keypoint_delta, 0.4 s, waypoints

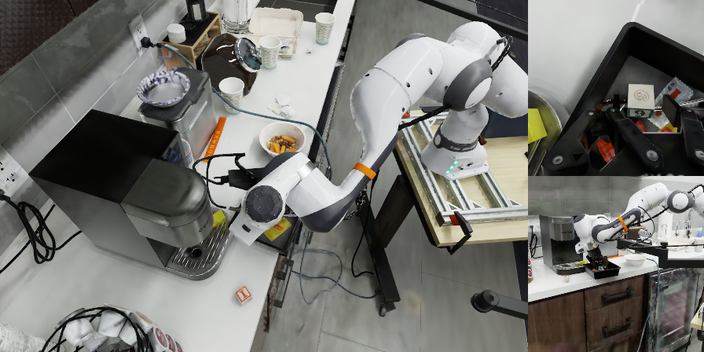R -5 805 481, -2 88 48, 100 -1 7, 56. Camera 833, 0 80 60, 100 0 0

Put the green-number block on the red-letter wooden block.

R501500500503499500493501500
